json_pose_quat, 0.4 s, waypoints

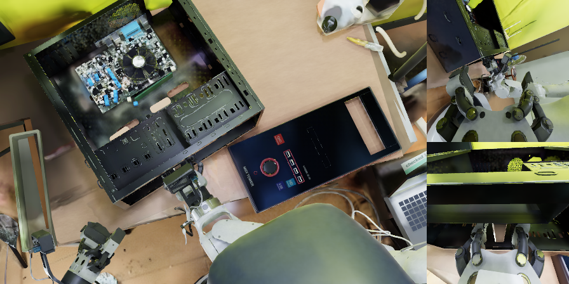R 438 42 95, 99 14 -10, 14 -99 -2, 51. L 323 214 226, 57 -80 -17, -32 -40 86, 103. Camera 192 44 1330, 18 -9 -98, -43 -90 0
{"right": {"position": [0.438, 0.042, 0.095], "rotation": [0.052, -0.739, -0.045, -0.670], "gripper": 0.051}, "left": {"position": [0.323, 0.214, 0.226], "rotation": [0.545, 0.762, 0.041, 0.347], "gripper": 0.103}}

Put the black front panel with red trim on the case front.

{"right": {"position": [0.395, 0.030, 0.095], "rotation": [0.094, -0.736, -0.098, -0.663], "gripper": 0.052}, "left": {"position": [0.328, 0.217, 0.231], "rotation": [0.489, 0.783, -0.106, 0.370]}}
